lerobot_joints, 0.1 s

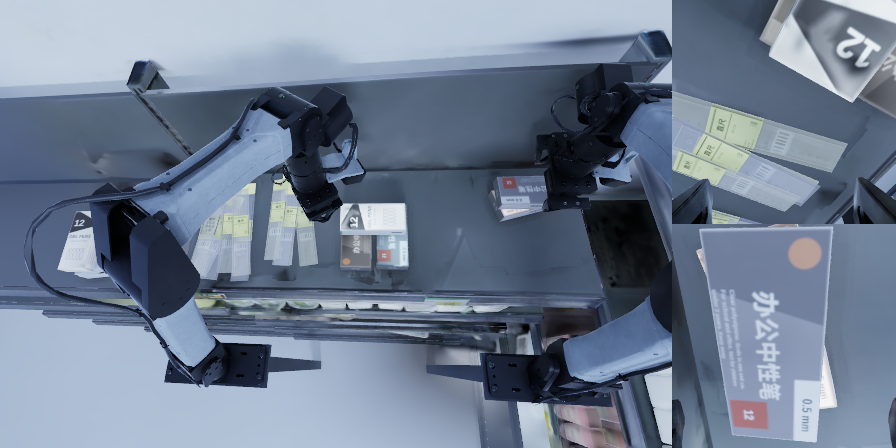R joints -5 101 80 -62 -1 85, 349 -337 105, 12 1 -99, -99 -1 -12, 97. L joints -34 111 98 -77 0 26, 302 109 125, -2 1 -100, -86 -50 2, 70. Camera 11 -2 710, 38 11 -92, 4 -99 -10
{"right_j1.pos": -4.5, "right_j2.pos": 101.4, "right_j3.pos": 79.7, "right_j4.pos": -61.6, "right_j5.pos": -0.9, "right_j6.pos": 85.1, "right_grip.pos": 99, "left_j1.pos": -33.8, "left_j2.pos": 111.4, "left_j3.pos": 97.5, "left_j4.pos": -77.4, "left_j5.pos": 0.1, "left_j6.pos": 25.9, "left_grip.pos": 71}

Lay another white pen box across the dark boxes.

{"right_j1.pos": -4.5, "right_j2.pos": 101.4, "right_j3.pos": 79.7, "right_j4.pos": -61.6, "right_j5.pos": -0.9, "right_j6.pos": 85.1, "right_grip.pos": 100, "left_j1.pos": -24.0, "left_j2.pos": 105.2, "left_j3.pos": 86.4, "left_j4.pos": -71.7, "left_j5.pos": 0.1, "left_j6.pos": 14.3, "left_grip.pos": 71}
